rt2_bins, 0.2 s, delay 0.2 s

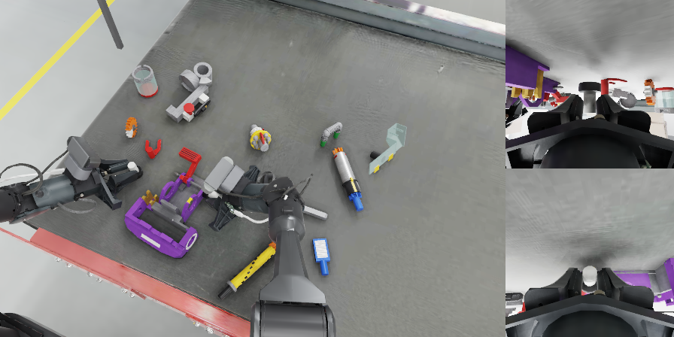R 429 0 23, 12 70 -70, -98 19 1, 17. L 404 207 54, 77 -41 -49, 46 89 -1, 16. Camera 131 -195 760, 46 17 -87, 35 -94 0

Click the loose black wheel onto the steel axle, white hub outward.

0 128 128 128 128 128 128 255 135 143 156 121 119 152 255
